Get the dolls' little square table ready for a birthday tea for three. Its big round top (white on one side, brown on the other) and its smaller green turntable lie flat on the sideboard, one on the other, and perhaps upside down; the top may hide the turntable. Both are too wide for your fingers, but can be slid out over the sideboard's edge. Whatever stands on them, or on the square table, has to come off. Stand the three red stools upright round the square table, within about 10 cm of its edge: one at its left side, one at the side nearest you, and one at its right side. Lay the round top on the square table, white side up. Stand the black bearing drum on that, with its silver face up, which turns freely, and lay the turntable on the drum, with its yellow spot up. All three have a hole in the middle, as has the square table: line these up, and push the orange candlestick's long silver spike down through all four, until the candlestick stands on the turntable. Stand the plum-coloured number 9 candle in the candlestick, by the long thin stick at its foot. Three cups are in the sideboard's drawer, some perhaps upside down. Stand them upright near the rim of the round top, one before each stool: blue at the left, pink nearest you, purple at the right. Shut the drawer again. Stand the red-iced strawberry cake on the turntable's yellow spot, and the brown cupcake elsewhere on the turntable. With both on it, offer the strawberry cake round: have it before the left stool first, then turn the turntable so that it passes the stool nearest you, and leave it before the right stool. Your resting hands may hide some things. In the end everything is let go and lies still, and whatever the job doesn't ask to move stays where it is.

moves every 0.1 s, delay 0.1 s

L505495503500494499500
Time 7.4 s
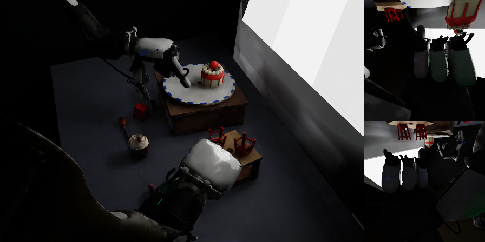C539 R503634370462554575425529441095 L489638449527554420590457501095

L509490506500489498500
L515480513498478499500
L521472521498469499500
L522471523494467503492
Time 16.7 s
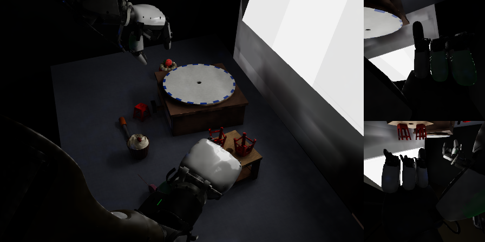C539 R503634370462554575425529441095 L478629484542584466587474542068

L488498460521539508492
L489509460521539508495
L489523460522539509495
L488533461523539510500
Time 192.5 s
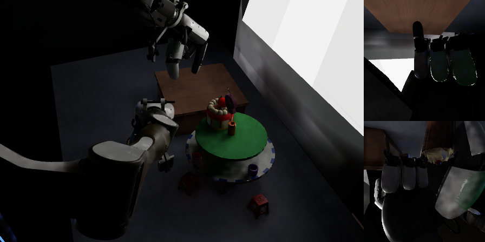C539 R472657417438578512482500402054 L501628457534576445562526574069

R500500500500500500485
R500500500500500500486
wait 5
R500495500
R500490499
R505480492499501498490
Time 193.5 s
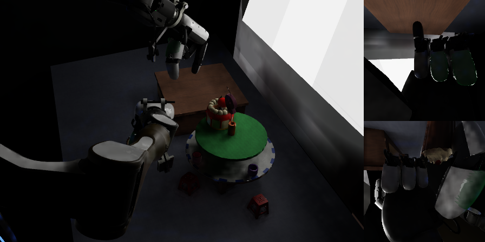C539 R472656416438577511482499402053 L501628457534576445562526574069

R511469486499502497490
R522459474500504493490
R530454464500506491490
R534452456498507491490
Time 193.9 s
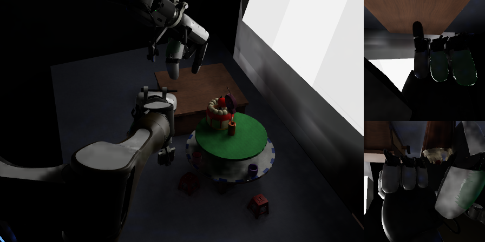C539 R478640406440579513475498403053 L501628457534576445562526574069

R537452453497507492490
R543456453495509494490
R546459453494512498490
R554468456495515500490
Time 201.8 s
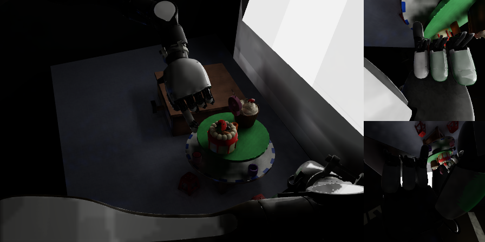C539 R534621336435565539431470434064 L501635414471595488540501408070

L503497467504497495500
L504497468501494496500
L506497471500492496500
L506496476500492496500
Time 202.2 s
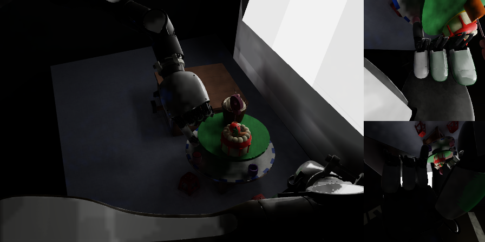C539 R534621336435565539431470434064 L501635404473596488548502412070

L507496479499494496500
L506496485499496497500
L505497490499497498500
L503498495
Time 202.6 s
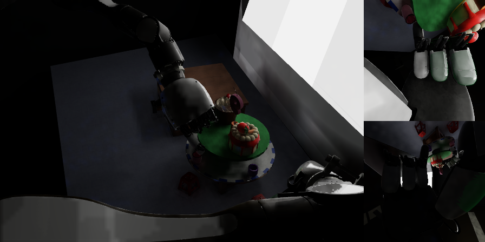C539 R534621336435565539431470434064 L503635399477596486554501416070

L502498498
L502498500
L502499500
L502499500
L501499500
L501499500
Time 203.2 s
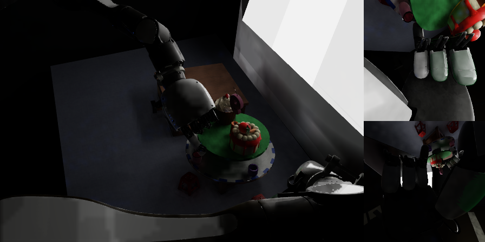C539 R534621336435565539431470434064 L503634398477596485554500416070

hold
hold
hold
L499500499
L497500499
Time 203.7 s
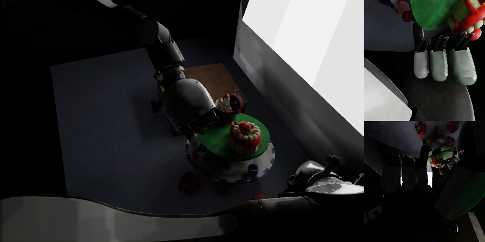C539 R534621336435565539431470434064 L503634398478597486554500416070

L493498496
L490496495
L479495499500500506500
L470494504499498511500
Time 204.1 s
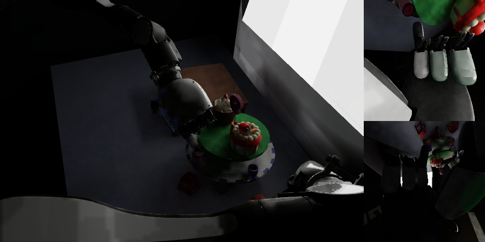C539 R534621336435565539431470434064 L500633396476596484555500417070

L456497516499496520500
L447501526499494526500
L440504535500493531500
L437506538499492533500
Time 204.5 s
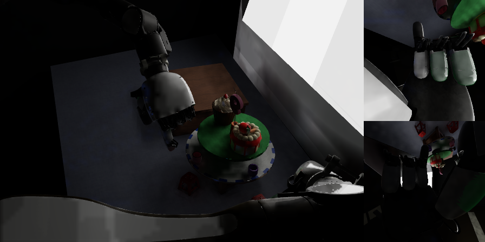C539 R534621336435565539431470434064 L478632404443579478558520421070

L440505536499492531500
L444505534499492530500
L459504526500494522500
L472503519500495515500
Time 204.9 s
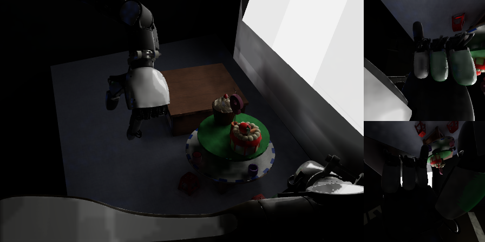C539 R534621336435565539431470434064 L460633414422556472555538426070

L486502510500497508500
L493501505500499504500
L496501501
L497501501
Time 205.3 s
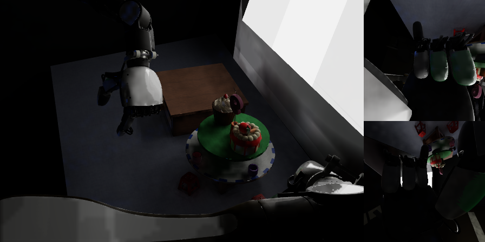C539 R534621336435565539431470434064 L457633416421553470554541427070

L497501501
L496500501
L497500500
hold
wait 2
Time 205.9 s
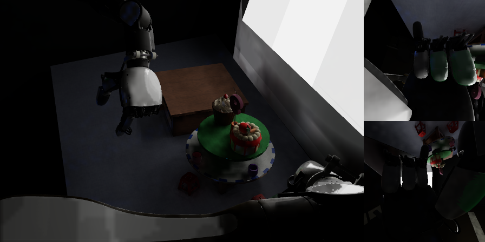C539 R534621336435565539431470434064 L457633416420552470554541427070

hold
hold
hold
hold
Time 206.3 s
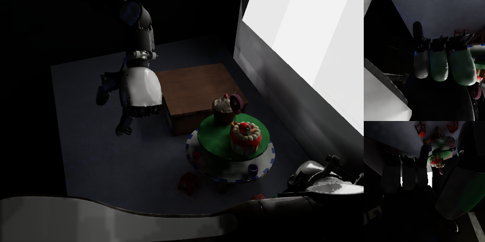C539 R534621336435565539431470434064 L457633416420552470554541427070

hold
hold
hold
hold
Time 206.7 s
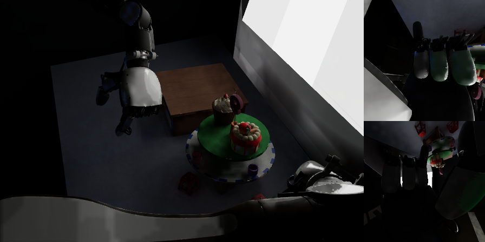C539 R534621336435565539431470434064 L457633416420552470554541427070

hold
hold
hold
hold
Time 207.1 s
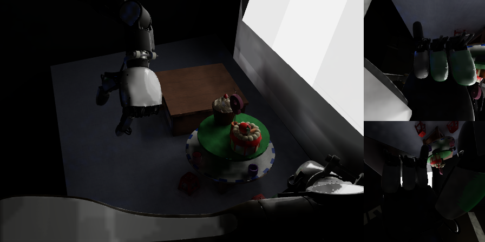C539 R534621336435565539431470434064 L457633416420552470554541427070

done
